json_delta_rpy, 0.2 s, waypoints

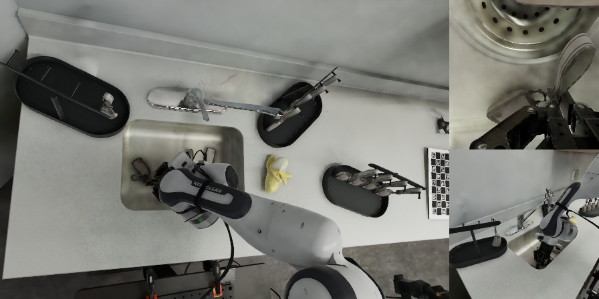R 487 88 22, 2 51 -86, -99 11 5, 10. Camera 441 204 1018, 15 -36 -92, -4 -93 36

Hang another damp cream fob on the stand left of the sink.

{"arm": {"position": {"x": 0.1, "y": 1.4, "z": 19.1}, "rotation": {"roll": 0.4, "pitch": 0.4, "yaw": 0.0}, "grip": 0.00}}
